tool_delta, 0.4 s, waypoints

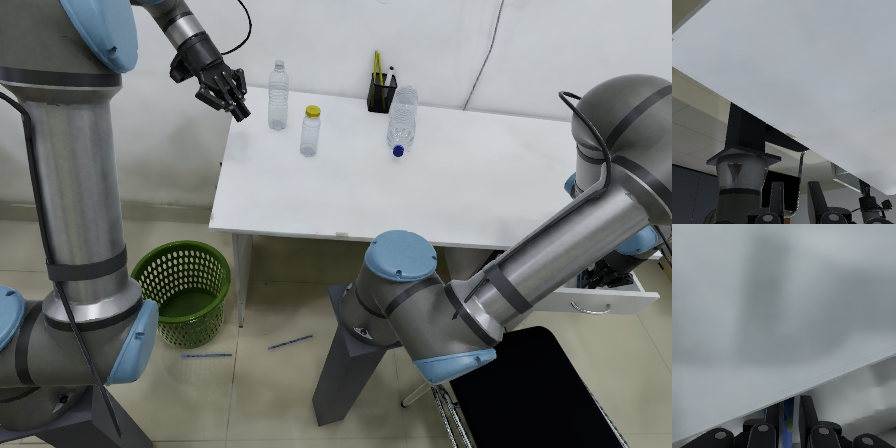R 828 838 583, 0 100 0, 92 0 -40, 16. L -131 560 775, 64 65 -42, 55 0 84, 18. Camera 1478, 11 76 64, 99 -15 0

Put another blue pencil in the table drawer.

R499500440500500500501 L500500500500500500499
